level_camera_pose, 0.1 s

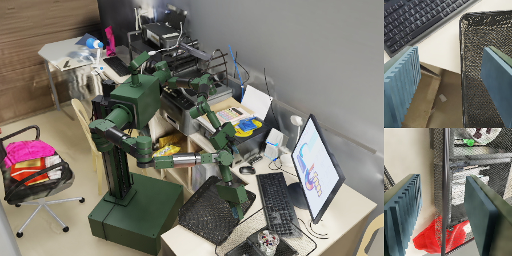R 204 1166 1017, 29 86 -42, 50 -51 -70, 32. L 214 1087 1353, 50 82 -28, -58 8 -81, 46. Camera 1341, 0 56 83, 100 0 0
R551792504529586458550449430032 L553772588550582472442508419046

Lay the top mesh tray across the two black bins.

R551790505528586458550450430032 L553772588551582472442508419046
